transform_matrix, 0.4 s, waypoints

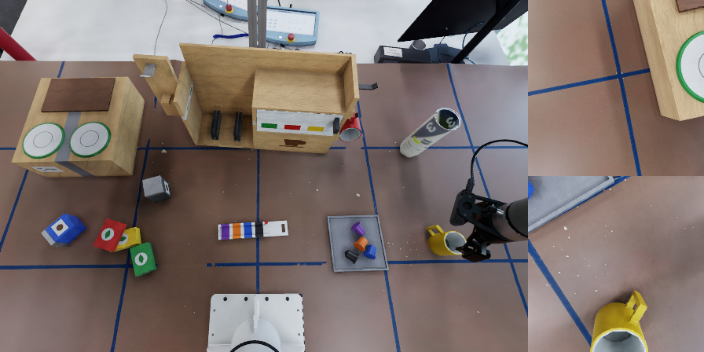R 265 -564 135, -4 -16 -99, 88 -47 4, 88. L 470 814 256, 8 2 -100, -19 -98 -3, 88. Camera 196 -10 811, 34 -2 -94, -2 -100 2
right matrix: 0.474 0.880 -0.037 0.265 0.867 -0.474 -0.158 -0.564 -0.156 0.043 -0.987 0.135; gripper: 0.088
left matrix: 0.979 -0.188 0.079 0.470 -0.190 -0.982 0.016 0.814 0.074 -0.031 -0.997 0.256; gripper: 0.088

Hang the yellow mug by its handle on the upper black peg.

right matrix: 0.466 0.881 -0.080 0.256 0.868 -0.473 -0.149 -0.573 -0.170 0.000 -0.986 0.135
